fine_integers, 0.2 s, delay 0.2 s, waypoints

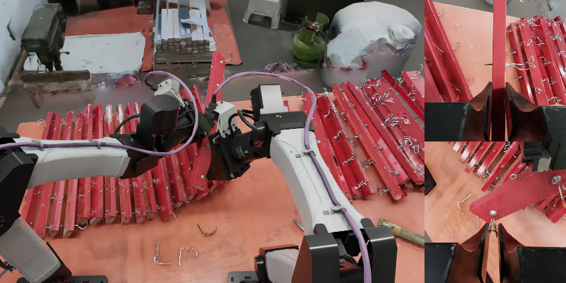R 203 -105 179, 23 74 -63, 75 -55 -36, 11. L 352 -97 180, 82 -50 -29, -23 -74 63, 15. Camera -182 -95 764, 63 -2 -78, -3 -100 0
20266,-10526,17936,-21907,-8901,-7168,1089,35192,-9696,17997,20711,1773,12406,1477

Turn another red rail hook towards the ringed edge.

19876,-10514,18101,-18148,-17579,-10448,1072,35205,-9632,17925,20648,1833,12497,0
